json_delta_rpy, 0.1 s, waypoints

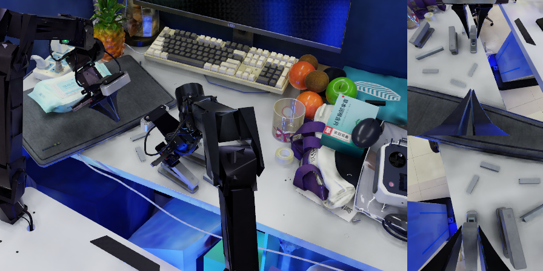R 293 75 57, 6 51 -86, 99 -14 -2, 23. L 316 245 86, -10 -70 -71, -99 13 1, 0. Camera -461 -510 1024, 61 39 -69, 54 -84 0

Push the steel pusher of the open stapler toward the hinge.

{"right": {"position": {"x": -0.1, "y": 1.6, "z": 14.9}, "rotation": {"roll": 8.4, "pitch": -1.1, "yaw": 1.0}, "grip": 0.14}, "left": {"position": {"x": -0.2, "y": 0.3, "z": 0.3}, "rotation": {"roll": -0.4, "pitch": -0.1, "yaw": 0.8}}}
